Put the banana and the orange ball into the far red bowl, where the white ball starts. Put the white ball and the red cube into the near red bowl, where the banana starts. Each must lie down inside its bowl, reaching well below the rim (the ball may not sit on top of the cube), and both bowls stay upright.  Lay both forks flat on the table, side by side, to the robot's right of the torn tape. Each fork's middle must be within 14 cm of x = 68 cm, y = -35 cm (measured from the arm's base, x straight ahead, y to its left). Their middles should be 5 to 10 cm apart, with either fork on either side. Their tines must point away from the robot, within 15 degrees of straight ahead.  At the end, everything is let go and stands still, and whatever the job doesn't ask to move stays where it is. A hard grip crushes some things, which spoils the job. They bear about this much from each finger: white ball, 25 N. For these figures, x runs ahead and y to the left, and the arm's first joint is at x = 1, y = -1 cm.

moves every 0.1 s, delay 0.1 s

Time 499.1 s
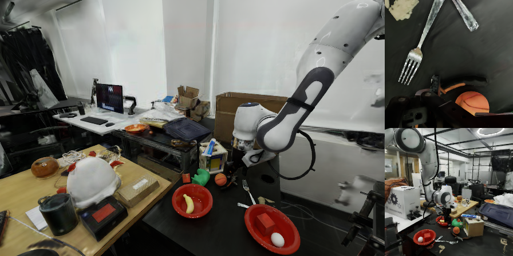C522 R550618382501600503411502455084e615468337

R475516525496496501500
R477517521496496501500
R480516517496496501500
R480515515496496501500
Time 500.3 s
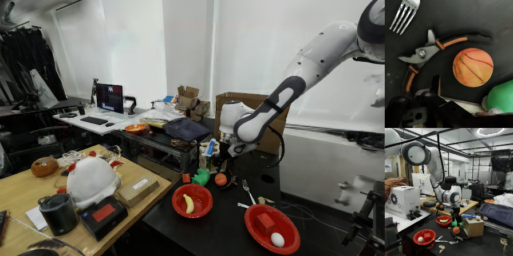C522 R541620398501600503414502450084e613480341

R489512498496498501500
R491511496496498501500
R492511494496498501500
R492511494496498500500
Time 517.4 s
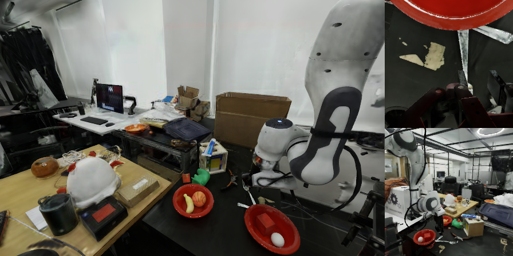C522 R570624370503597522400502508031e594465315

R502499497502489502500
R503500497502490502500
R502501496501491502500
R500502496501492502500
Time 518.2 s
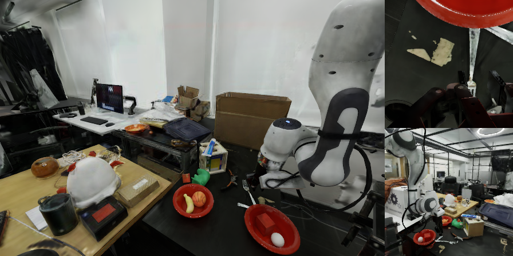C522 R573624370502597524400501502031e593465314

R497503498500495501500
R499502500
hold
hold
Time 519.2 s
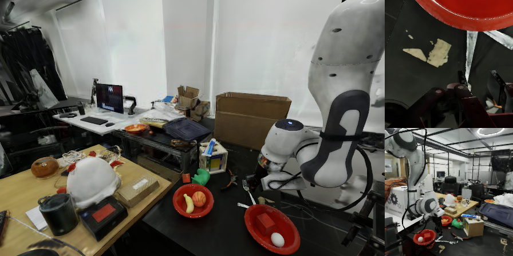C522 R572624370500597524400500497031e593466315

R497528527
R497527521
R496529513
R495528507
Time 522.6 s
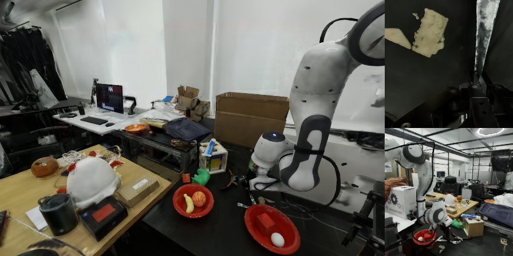C522 R571640386498597525400498502007e595482327

R512458519499495497492
R518462519499494497492
R525472522498490497493
R530481525498487497492
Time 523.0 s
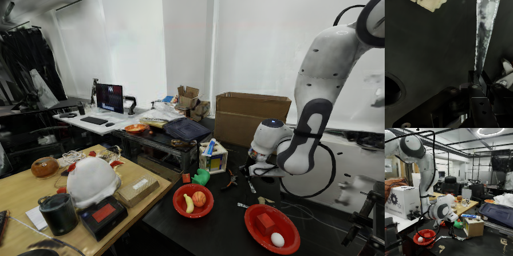C522 R573629396498597526400498500007e604475332

R532487528498485498492
R531491532499485498493
R529494534499484498493
R526495535499484497492
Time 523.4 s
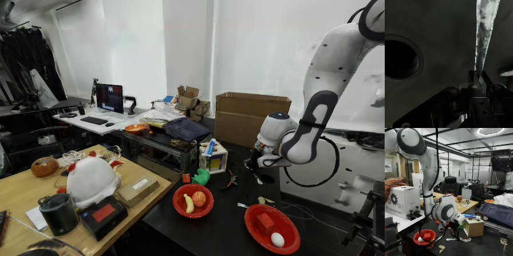C522 R583626406495597524401498488007e616473339

R524497535499483498493
R523499536500483498492
R523502536500483498492
R523505536500483498492
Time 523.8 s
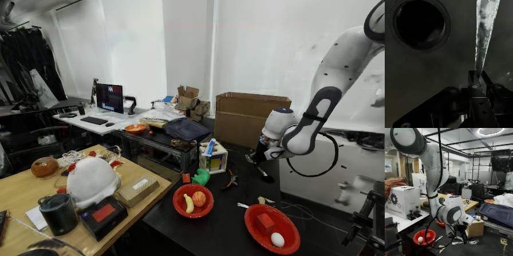C522 R591624418492597524403498475007e631474346

R522506536500483498493
R522506537500483498493
R522506537500484498493
R522507537500484499493
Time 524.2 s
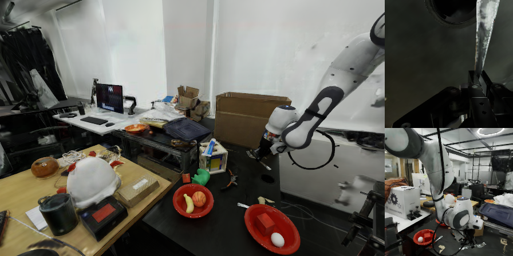C522 R600624429490597523407499463007e644479350

R521508537500483499493
R521509538499483499493
R520512538499483499493
R519514538500483499493
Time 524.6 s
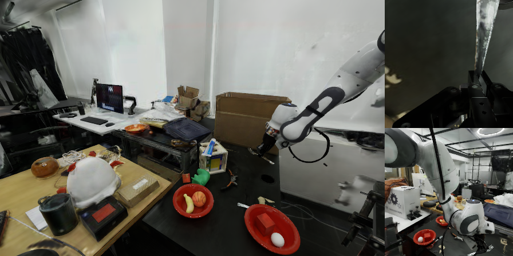C522 R608624441487597521413499450007e655486353

R517521536500484499492
R515526532500485499493
R507525523499488500492
R501528515499490500493
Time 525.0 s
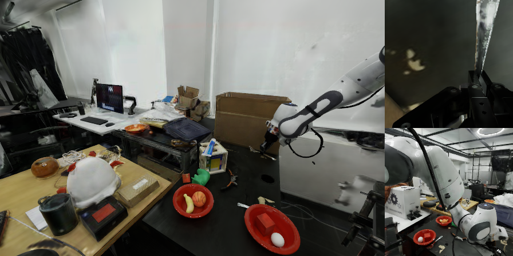C522 R615627451485597520420500440007e661495354

R497529510499491500493
R496528507499492499493
R495524504499493499493
R495521502499495499493
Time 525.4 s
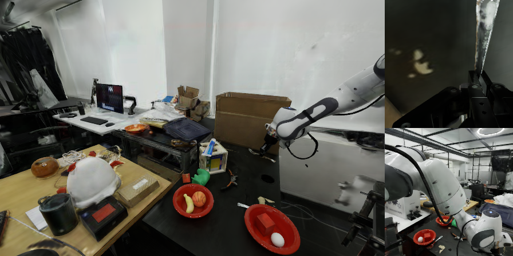C522 R616634454484597519423500436007e662503354

R494518501499496499493
R493516499499496499493
R493515499499496499493
R492515498499496499493
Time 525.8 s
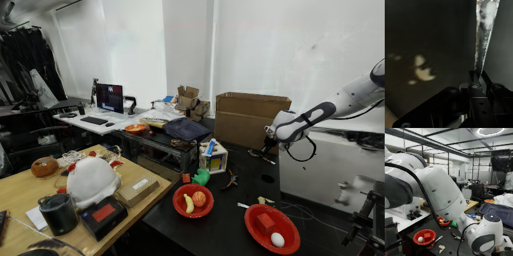C522 R617637454484597519423499436007e662507354

R492515498499496499493
R492513497499496498493
R492511497499496498493
R493508498499496498493
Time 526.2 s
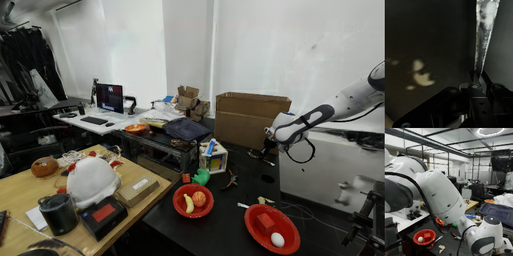C522 R617640454483597519423499436007e661510354

R494506498499496498493
R494505497499496498493
R494505496499496498493
R494505497499496498493
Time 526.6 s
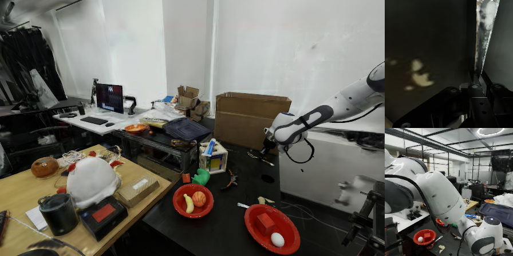C522 R616640454483597519424499436007e661511354

R497504498
R501503500
R503502500500500499521
R504501500500500500521
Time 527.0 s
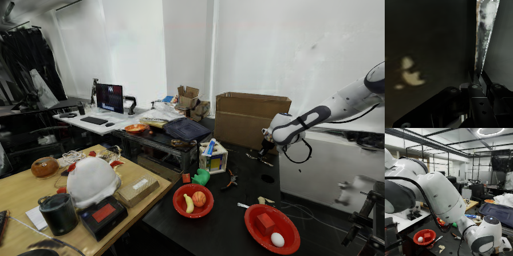C522 R614641454484597517426500433007e659512354

R503500500500500500520
R501500500500500500511
hold
hold
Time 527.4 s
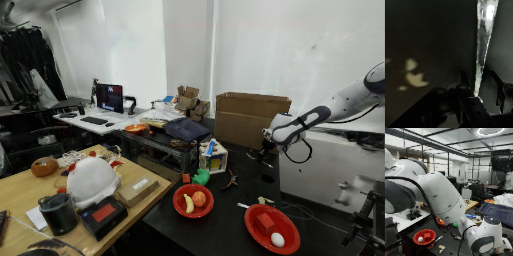C522 R615642454484597518426500433027e659511354

hold
R500489499
R499479499
R496466494
R492455487
R486454474496499498500
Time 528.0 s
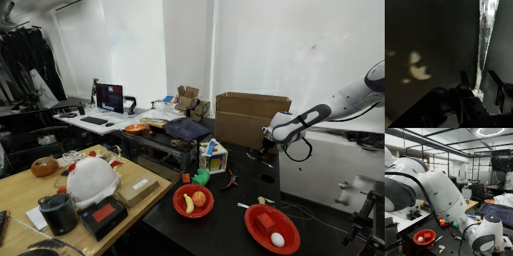C522 R614637455484597519426501432027e659507354

R482457464494498496500
R478466454492498495508
R476474449491497493508
R475482447491497492507
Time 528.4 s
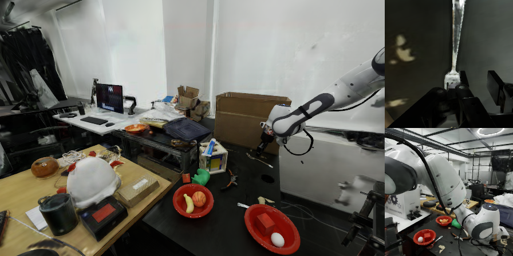C522 R608629449486598514429500430032e658498354

R477486447492497491500
R479489449493497491500
R481491451493498490500
R483491453494498490500
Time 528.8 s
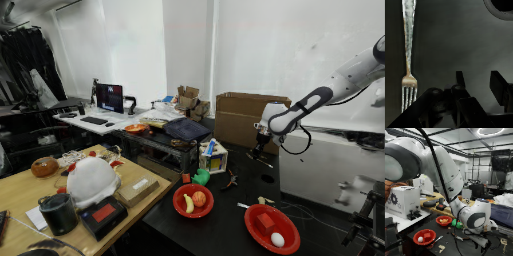C522 R597627434492600504433498426036e652490354

R483491454494497490500
R483491454495497490500
R483490455495497489500
R483490455496497489500
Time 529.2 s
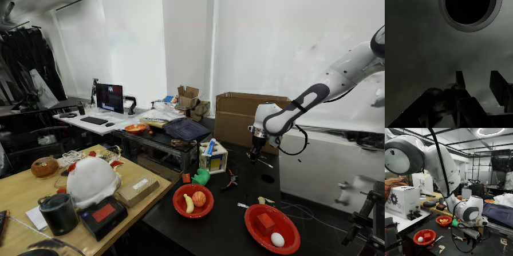C522 R590627423498600497436497423036e646486353

R482490456496497489500
R482490457496497489500
R483491458496497489500
R483491458497496489500
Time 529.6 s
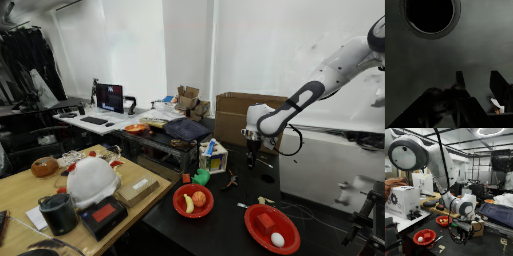C522 R582627410507599491440497420036e638484351

R483492459497497490500
R482492459497497490500
R482491459497497489500
R481491459497497489500
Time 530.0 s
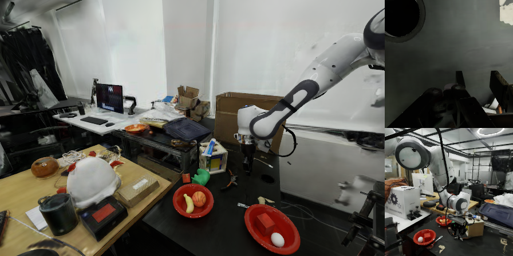C522 R575627398516598486445497417036e631483349

R480491459497497490500
R479491460497497490500
R478491461497497490500
R477492463497498490500
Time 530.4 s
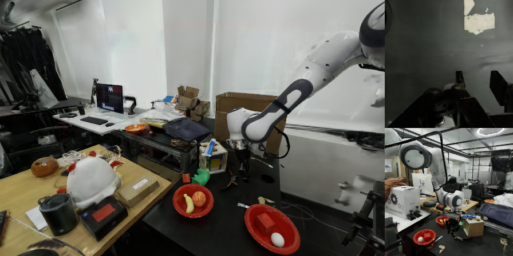C522 R568626386526595483450498414036e623482346

R476493465497498491500
R482495475499499493500
R484498479499500494500
R487500481499500495500
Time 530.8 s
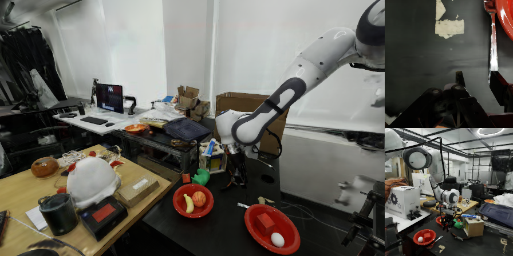C522 R560624374535592481454499411036e615483343

R488501483498501495500
R489501486499501495500
R489500487499501495500
R490500489499501496500
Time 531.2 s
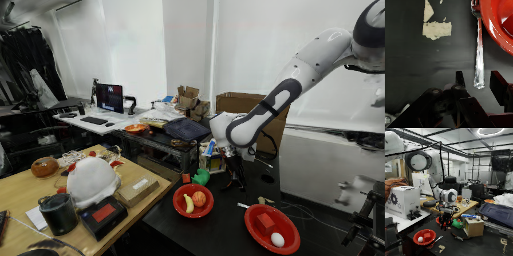C522 R558624370540589480457499410036e611484341

R491500490499501496500
R491500490499501496500
R493500493500501497500
R493501493500501497500
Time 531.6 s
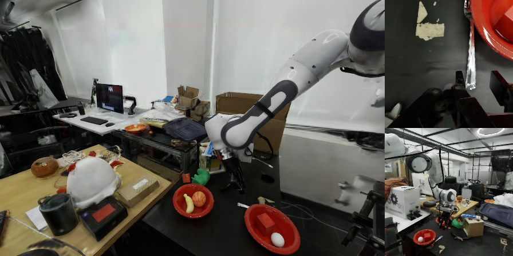C522 R556624368543588479458499409036e608486340

R493500492500501497500
R494500493500502497500
R495500495
R496500497
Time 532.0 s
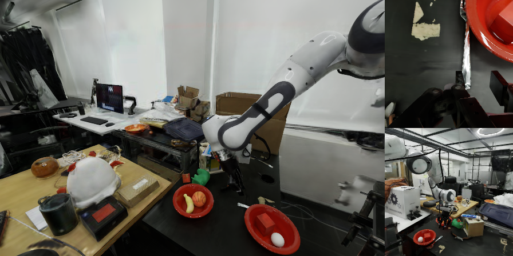C522 R555624366545587479459499409036e607487339

R497500498
R498500498
R498500498
R498500498
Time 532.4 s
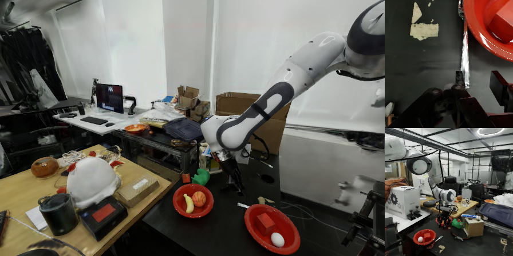C522 R554624365546586478457500410036e606488339

hold
hold
hold
hold
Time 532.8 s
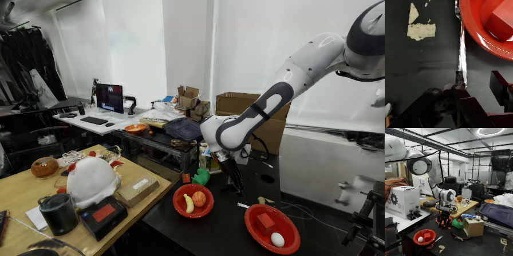C522 R554624365546586478456500410036e606489339

hold
R502509502
R503517503
R507528502
R511534501
R510531502
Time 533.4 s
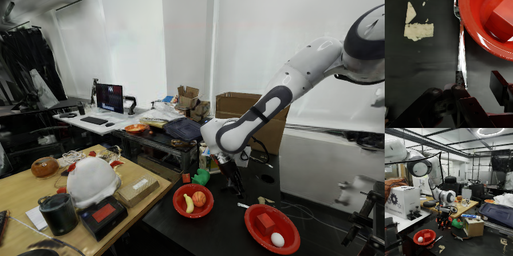C522 R556629364546585476456499410036e606492339

R509528503
R507524503502499502500
R506520504503499502500
R505516504503499502500
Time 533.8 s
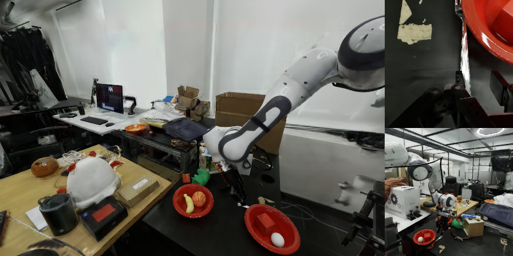C522 R559636362547585476456499410036e606496340

R505514504503499502500
R505513504503499502500
R505512504503499502500
R505511504502499502500
